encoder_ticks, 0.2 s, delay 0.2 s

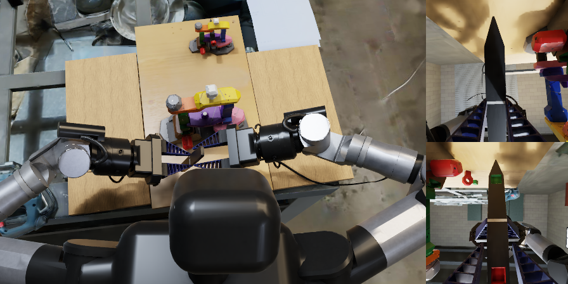R joints -64 -79 67 -124 -161 30 -2, 273 21 155, -5 94 -35, -100 -7 -3, 40. L joints -22 80 -21 -133 122 42 -33, 273 46 124, 7 -86 -50, 100 6 4, 27. Camera -9 -1 1063, 33 -2 -94, -2 -100 1
1318,1144,2806,636,212,2389,2024,40,1793,2953,1810,539,3435,2521,1668,27

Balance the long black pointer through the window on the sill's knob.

1334,1156,2788,635,234,2384,2041,21,1793,2953,1810,539,3436,2521,1668,17
